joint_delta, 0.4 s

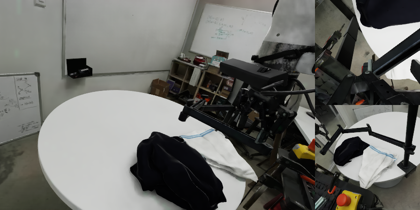R joints 16 -4 -11 -161 -17 148 153, 336 21 254, -13 -14 -98, 75 -66 -1, 62. Camera 379 456 408, 44 -80 -40, -78 -56 27

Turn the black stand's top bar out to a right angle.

R500327506508519330473499
